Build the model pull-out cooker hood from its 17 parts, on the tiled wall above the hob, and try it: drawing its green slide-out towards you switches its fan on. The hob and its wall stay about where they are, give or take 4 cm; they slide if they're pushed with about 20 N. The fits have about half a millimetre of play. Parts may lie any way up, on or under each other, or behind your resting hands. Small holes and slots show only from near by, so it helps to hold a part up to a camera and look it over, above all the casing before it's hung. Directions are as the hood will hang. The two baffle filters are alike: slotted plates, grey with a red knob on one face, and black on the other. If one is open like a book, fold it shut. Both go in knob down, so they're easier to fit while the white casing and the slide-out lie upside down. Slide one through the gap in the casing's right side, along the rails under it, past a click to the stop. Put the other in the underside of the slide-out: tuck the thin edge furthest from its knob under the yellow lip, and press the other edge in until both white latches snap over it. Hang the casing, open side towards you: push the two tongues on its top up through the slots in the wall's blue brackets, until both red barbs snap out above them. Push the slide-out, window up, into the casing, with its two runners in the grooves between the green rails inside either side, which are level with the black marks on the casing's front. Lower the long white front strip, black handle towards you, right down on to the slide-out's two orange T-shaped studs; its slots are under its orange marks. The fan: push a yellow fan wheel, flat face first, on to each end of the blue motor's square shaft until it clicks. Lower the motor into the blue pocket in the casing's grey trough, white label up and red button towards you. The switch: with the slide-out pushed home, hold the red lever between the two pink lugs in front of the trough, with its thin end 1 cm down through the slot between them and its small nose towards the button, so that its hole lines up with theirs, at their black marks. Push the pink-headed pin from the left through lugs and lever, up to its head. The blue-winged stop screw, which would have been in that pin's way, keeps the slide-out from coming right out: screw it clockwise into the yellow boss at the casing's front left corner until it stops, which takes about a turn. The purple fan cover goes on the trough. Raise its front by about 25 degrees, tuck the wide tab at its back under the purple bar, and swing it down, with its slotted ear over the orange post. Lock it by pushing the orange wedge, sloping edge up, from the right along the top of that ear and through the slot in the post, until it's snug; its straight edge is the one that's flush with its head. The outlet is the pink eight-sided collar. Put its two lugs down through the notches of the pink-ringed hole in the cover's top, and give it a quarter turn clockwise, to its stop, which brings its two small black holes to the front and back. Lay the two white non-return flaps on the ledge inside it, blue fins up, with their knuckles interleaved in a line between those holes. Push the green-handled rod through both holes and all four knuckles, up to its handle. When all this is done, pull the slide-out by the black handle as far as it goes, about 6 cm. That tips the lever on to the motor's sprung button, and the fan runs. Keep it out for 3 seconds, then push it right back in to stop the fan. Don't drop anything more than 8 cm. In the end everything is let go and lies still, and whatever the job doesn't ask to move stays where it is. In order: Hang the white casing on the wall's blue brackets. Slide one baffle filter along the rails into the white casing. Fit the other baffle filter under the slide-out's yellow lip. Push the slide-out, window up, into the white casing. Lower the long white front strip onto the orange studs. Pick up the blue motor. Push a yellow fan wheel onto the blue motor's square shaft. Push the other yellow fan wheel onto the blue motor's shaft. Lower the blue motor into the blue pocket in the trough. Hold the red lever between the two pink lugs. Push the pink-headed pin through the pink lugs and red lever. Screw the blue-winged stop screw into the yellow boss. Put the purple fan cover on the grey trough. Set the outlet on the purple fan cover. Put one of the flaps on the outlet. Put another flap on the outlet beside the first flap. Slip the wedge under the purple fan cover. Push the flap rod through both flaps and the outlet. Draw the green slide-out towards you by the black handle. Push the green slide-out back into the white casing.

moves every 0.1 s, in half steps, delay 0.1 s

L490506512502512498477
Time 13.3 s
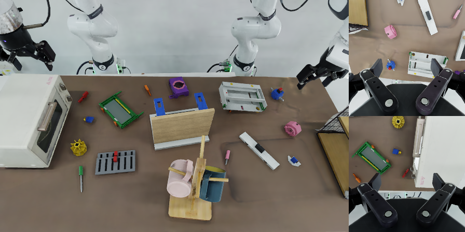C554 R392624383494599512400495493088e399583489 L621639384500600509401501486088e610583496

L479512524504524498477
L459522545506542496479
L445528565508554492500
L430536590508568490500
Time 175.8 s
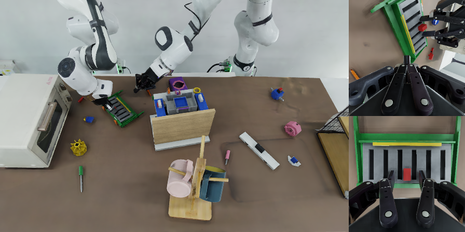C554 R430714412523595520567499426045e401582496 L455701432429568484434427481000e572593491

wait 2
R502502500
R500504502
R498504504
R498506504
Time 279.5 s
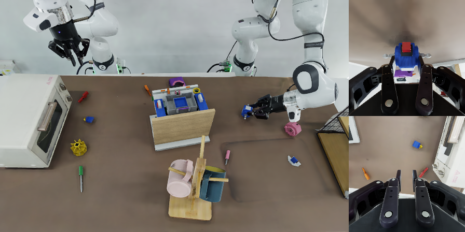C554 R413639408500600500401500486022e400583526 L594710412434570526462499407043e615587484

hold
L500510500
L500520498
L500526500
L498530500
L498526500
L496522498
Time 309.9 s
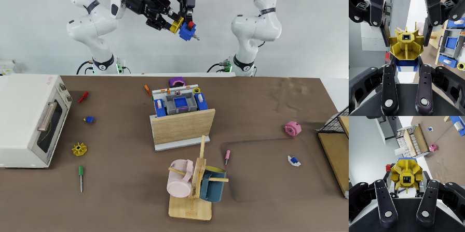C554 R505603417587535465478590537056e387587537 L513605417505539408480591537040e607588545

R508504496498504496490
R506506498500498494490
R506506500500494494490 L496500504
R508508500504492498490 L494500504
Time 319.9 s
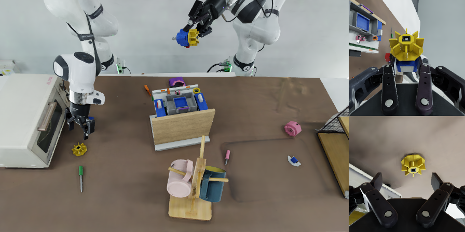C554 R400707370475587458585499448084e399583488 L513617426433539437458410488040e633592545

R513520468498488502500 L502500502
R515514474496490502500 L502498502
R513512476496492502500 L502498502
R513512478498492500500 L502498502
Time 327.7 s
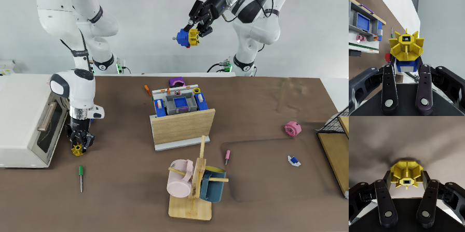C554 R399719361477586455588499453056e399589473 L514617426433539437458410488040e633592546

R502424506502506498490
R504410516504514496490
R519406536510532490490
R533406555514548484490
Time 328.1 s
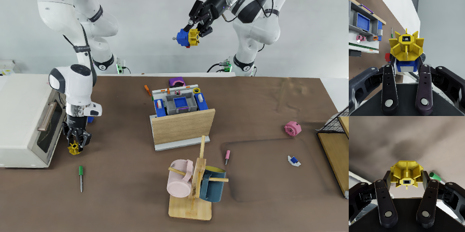C554 R398710359476586456585497448056e399587478 L514617426433539437458410488040e633592546

R550410571518562478490
R562414577521568472490
R570418578525574471490
R576422576525578467490
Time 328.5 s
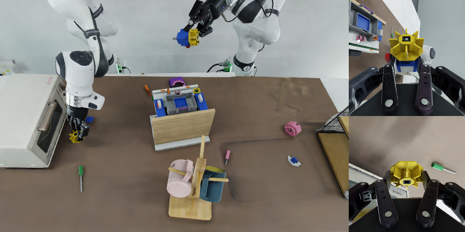C554 R403697367473592471564495423056e401583488 L514617426433539437458410488040e633592546

R582428574529578465490
R586434572531578463490
R590436572535576461490
R592436570537576459490
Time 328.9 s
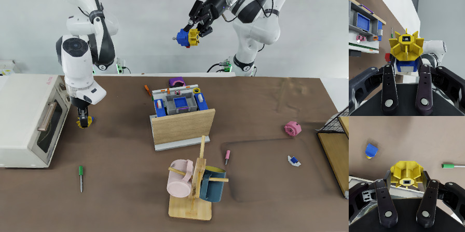C554 R412686378480598494526499403056e402582493 L514617426433539437458410488040e633592546

R596434570539572459490
R600434570541570457490
R600434568543568455490
R600434568545568451490
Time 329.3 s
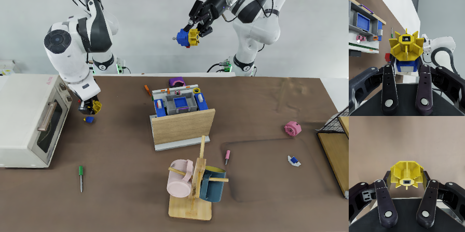C554 R423676389500599516488516402056e402582493 L514617426433539437458410488040e633592546

R599434566547566449490
R601432566549562447490
R601428566551558445490
R602424568551556443490
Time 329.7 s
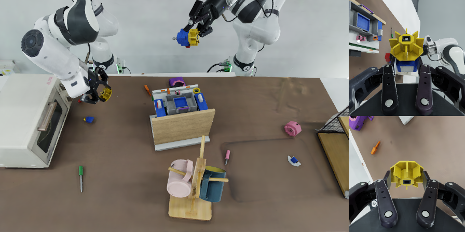C554 R435668399530589533462543418056e401582493 L514617426433539437458410488040e633592546

R604420568551554441490
R604420572551552439490
R606418578551550437490
R604416582550548435490
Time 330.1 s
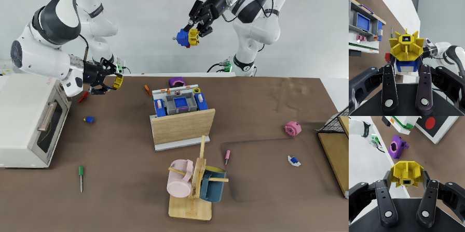C554 R450657409565563542458576450056e399582495 L514617426433539437458410488040e633592546

R604412584550544431490
R604410584550542429490
R604408582548540425490
R604408578546538423490
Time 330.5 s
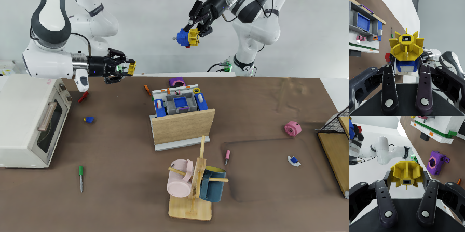C554 R463648418586532539476594477056e399581501 L514617426433539437458410488040e633592546

R602410574544534423490
R602412572540530425490
R599416560534526431490
R591422550527522437490
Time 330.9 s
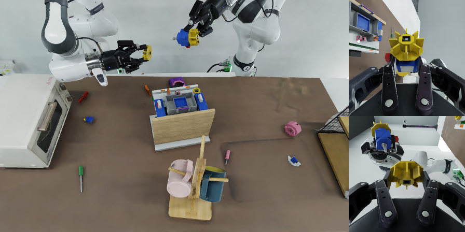C554 R479637428595490528510599502056e399581508 L514617426433539437458410488040e633592546

R581428530519518446490
R574436512511516456490
R564444491503514470490
R558452479498512480490
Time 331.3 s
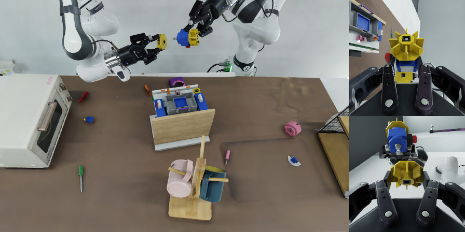C554 R493628434591463519534593514056e400581511 L514617426433539437458410488040e633592546

R541466475496510486490
R529476473496510490490
R519484472496510492490
R515486472496510492490
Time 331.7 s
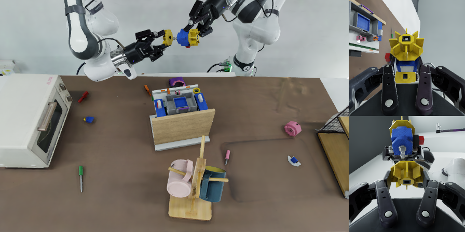C554 R496626434590461519537592514056e400581511 L514617426433539437458410488040e633592546

R515486474496510492490
R515486476496510492490
R512490480496510494490
R510494488498506496490
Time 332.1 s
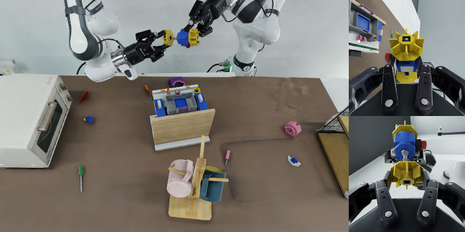C554 R497624432590459517539591513056e401581510 L514617426433539437458410488040e633592546

R506498494
hold
hold
hold
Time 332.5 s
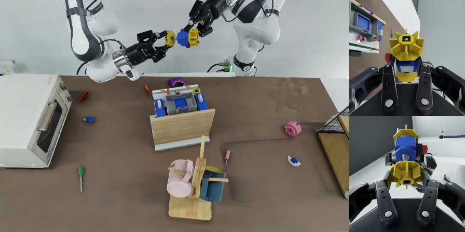C554 R498624430589458516541591511056e401581509 L514617426433539437458410488040e633592546

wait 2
R496498498
R494500494502502502490
R494500494
R494498494
R494496498
R494496498
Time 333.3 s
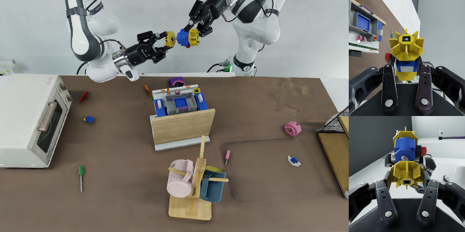C554 R498624430590458515540591511056e401581509 L514617426433539437458410488040e633592546

R494496500
R494496500
R494496500
R494496500
R494496500
R494496500
R496496502
R496496502
R498496504
R498498504
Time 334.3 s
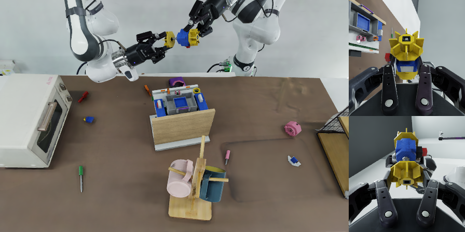C554 R498624429590458514540591512056e401581509 L514617426433539437458410488040e633592546

hold
hold
R500504502
R500504502
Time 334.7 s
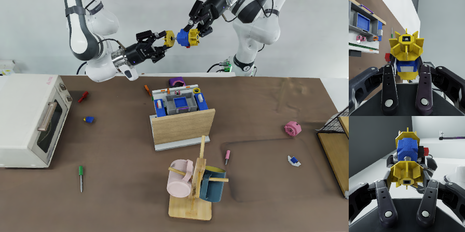C554 R498624429590458514540591512056e401581509 L514617426433539437458410488040e633592546

R500504502
R502504502
R506502500
R508500498
R512498498
R514496496
R516496494
R516492492
R518490490
R516490490
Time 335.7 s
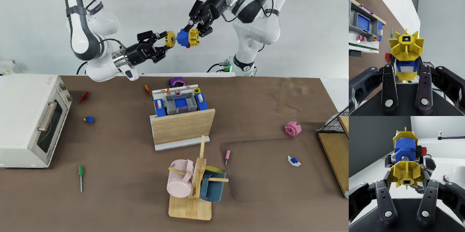C554 R498624430590459514539591512056e401581509 L514617426433539437458410488040e633592546

R514492490
R512492490
R512494490
R512494490
R512494490
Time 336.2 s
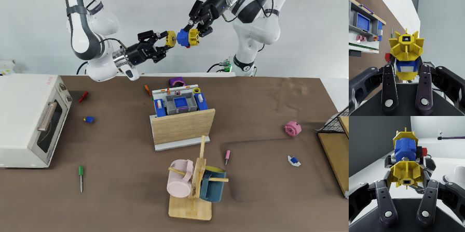C554 R499624429590459514539591512056e401581509 L514617426433539437458410488040e633592546

R510494492
R508498494
R506500496
R506502498
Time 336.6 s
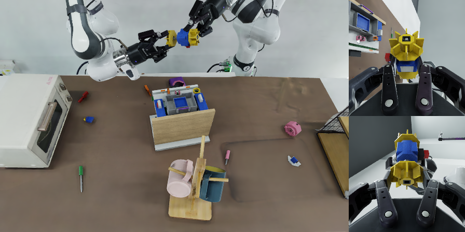C554 R500623429590459514540591511056e401581509 L514617426433539437458410488040e633592546

R506504498
R504504500
hold
hold
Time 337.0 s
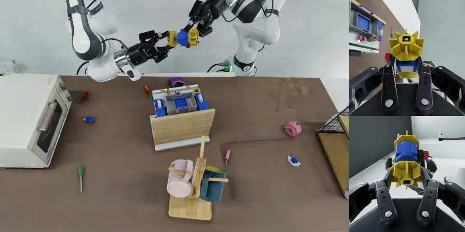C554 R500623428590459514540591512056e401581508 L514617426433540437458410488040e633592546

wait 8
R504498500
R510496498498500496490
R516494494
R520492492498500494490
R520492492498498496490
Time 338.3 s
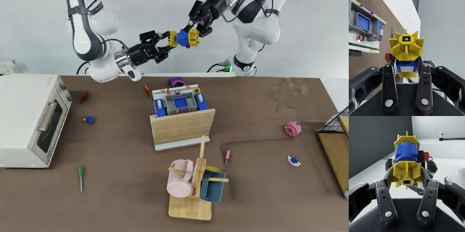C554 R501623428590458514540591512056e402581507 L514618426433540437458410488040e633592546

R518494492496494498490
R516494494498494502490
R516496496500496506490
R514498496502500506490
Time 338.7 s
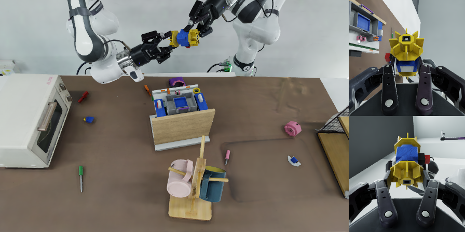C554 R503622427589457515541590512056e402581506 L514617426433540437458410488040e633592546

R512498496504504508490
R512498496504506504490
R512498496502506500490
R512496496500502498490
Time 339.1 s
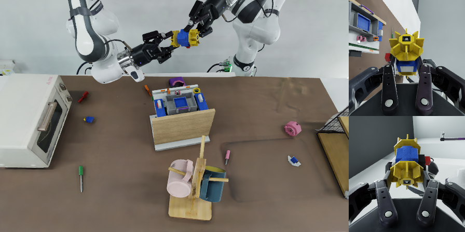C554 R504621426589457514541590512056e402581505 L514617426433539437458410488040e633592546

R512498498498500498490 L498500504
R512498498498496500490 L498500504
R512498498498494502490 L498500504
R512498498498496502490 L498500504
R512498498500500504490 L498502504
R504502502 L498502506
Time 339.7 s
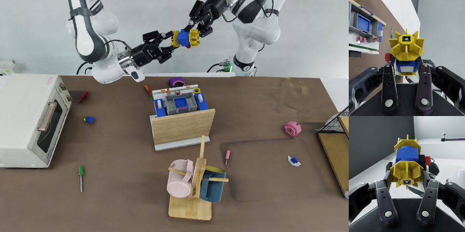C554 R504621426589457514542590512056e402581505 L514617425433539437458410488040e633592546

R496504506 L498502506
R492506508 L498502506
R488508510 L498502506
R488508510 L498502504
R488506510 L498500504
R488506508 L498498504
R490504508
R490504508
R490504508
R490504506
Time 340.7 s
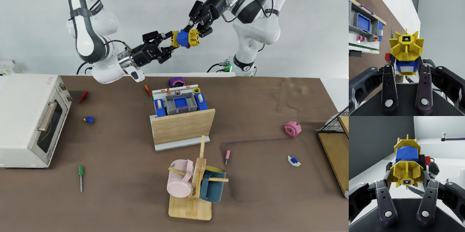C554 R503622427589457514542590513056e402581505 L514618426433539437458410488040e633592546

R492504506
R494504504 L504498498
R496504500 L506498496
R498504498 L506498494
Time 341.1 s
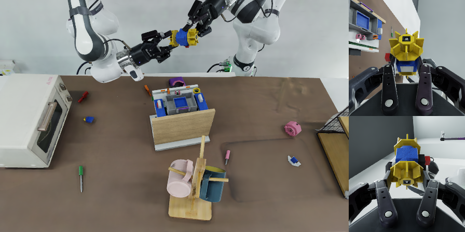C554 R502622428589457514541590512056e402581507 L513618427433539438458410488040e634592545

R500502496 L508498494
R500502496 L508498494
R500502496 L508498494
R500502496 L508498494
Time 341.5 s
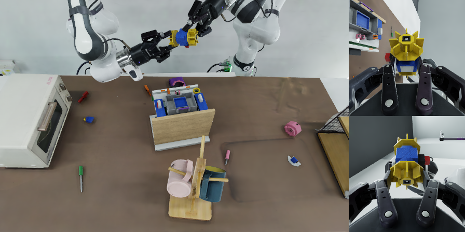C554 R502622428590458514541591511056e402581507 L513618427433540438458410488040e634592545

L508496494
L506496494
L506496494
L504496496
hold
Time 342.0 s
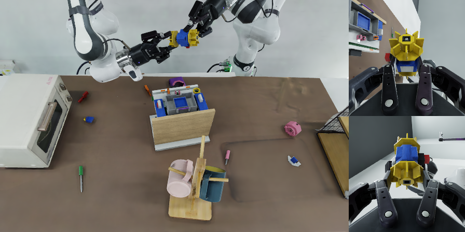C554 R502622427590459514540591512056e402581507 L514618426433540437458410488040e633592545

hold
R502498504 L498498504
R502498504 L498498504
R508496502498498496490 L498498504
R512494502496498494490 L498498504
R516494502496494496490 L498498504
R518494500496492498490 L498500504
R520494498496492502490 L498500504
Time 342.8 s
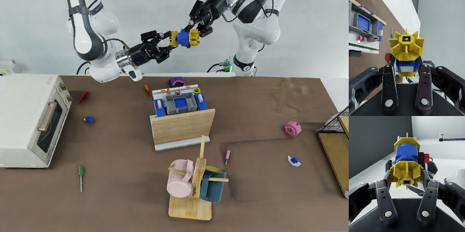C554 R502622427590458514540591512056e402581507 L514617426433539437459410488040e633592546

R522496497500494504490 L496504502
R524498495502498504490 L496506502
R524500493504502502490 L496508502
R524498493502504498490 L498506500
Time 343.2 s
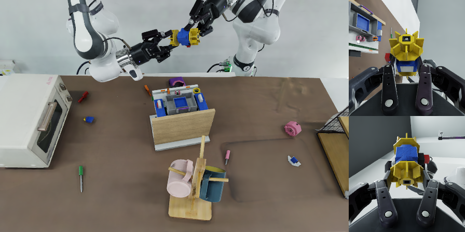C554 R503621427590460516539591512056e402581507 L514617426433539437459410488040e634592546

R524496493500506494490 L498504500
R524494491498504492490
R526492491496500490490
R526492491496498492490
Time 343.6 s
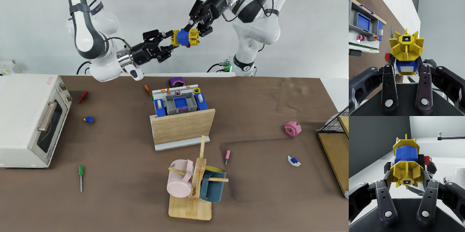C554 R504621427590460515538592512056e402581507 L514617426433540437458410488040e634592546

R526492491496496494490
R524492491498498496490
R524494493498500496490
R518498496 L496504500
R510500498 L496504500
R504502502 L496504500
R498506504 L496504500
R494506506 L496504500
R490506508 L496502500
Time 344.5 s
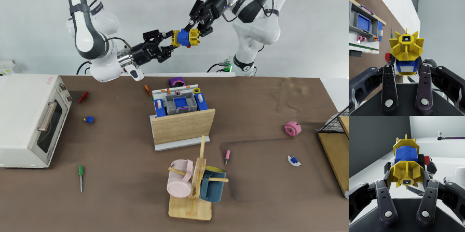C554 R504622427590460515538592513056e402581507 L514617426433539437458410488040e634592546

R490504508
R490502506
R492502506 L498496498
R492500504 L498496496
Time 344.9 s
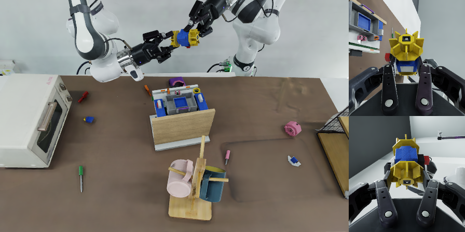C554 R504622427590460515538591513056e402581507 L514618426433540437458410488040e634592546

R492500504 L500496496
R494500504 L500496496
R494500502 L502496494
L502496494
L502496494
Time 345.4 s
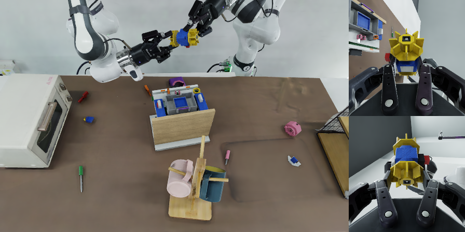C554 R503622428590459516539591512056e402581507 L513618427433540437458410489040e634592546

L504498494
L504498494
L504500496
R504502502 L502500498
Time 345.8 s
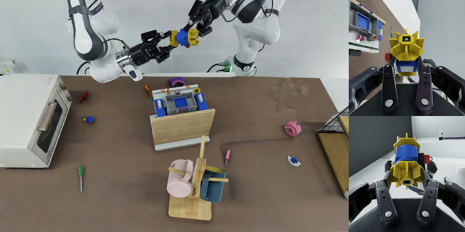C554 R502622427590459515540591511056e402581507 L513617426433539437458410488040e633592546

R506500502
R506500502
R506500502
R508498500500500498490
R510496496498502496490
R514496494498500498490
R516494492500496500490
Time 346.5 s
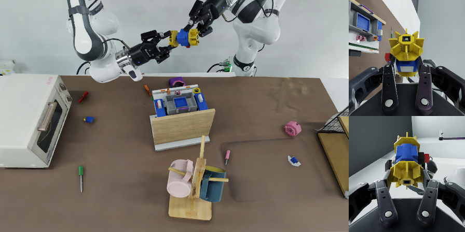C554 R502622427590459515540591511056e402581507 L514617426433539437458410488040e634592546

R520494492502496502490
R522492491504496506490
R526492489504500506490
R528492489506504506490
